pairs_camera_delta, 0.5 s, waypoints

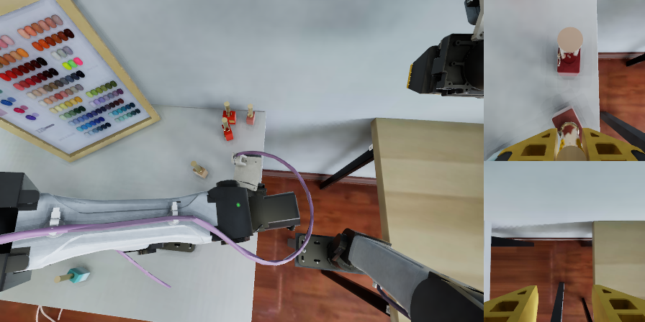R 294 -127 336, 8 -18 98, 100 7 -7, 34. L 12 66 543, 10 -20 98, 99 8 -8, 13. Camera 606, -6 -31 -95

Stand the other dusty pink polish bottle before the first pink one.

R: position x=+0 y=+0 z=+0 grip=+1 | L: position x=-8 y=-31 z=-74 rotation rx=-0.2 ry=-0.9 rz=-3.4 grip=-13
